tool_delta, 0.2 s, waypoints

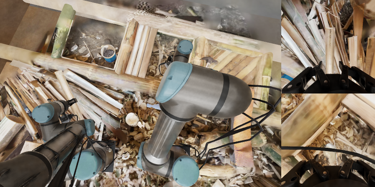R 207 984 394, 0 100 0, -46 0 89, 87. L -458 897 148, -15 95 29, -89 0 -45, 66. Camera 1068, -2 97 23, 100 2 0

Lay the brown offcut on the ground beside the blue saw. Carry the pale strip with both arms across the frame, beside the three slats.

R499501504500500500501 L502501503500500500501
